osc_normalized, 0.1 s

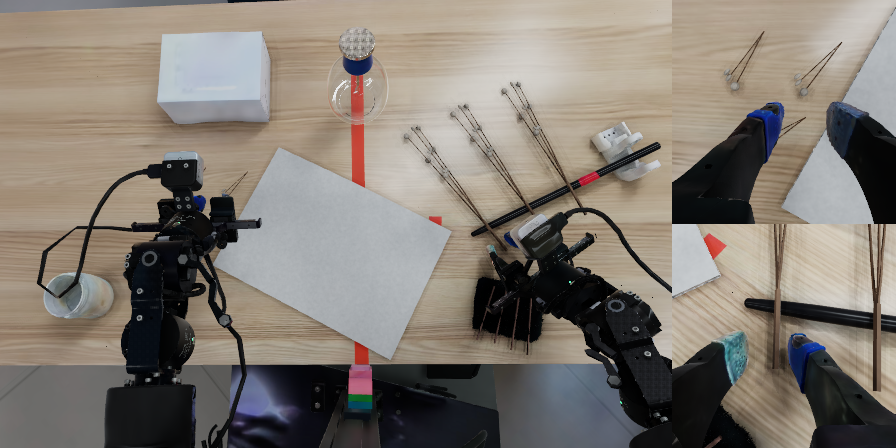R 253 -205 21, 58 40 -71, 56 -83 -1, 24. L 317 208 55, 58 1 -81, 1 -100 0, 29. Camera 146 -4 701, 20 5 -98, -1 -100 -6

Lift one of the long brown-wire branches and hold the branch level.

[0.001, 0.004, -0.002, 0.007, 0.002, 0.005, 1.00, 0.000, 0.000, 0.000, 0.000, 0.000, 0.000, 0.38]
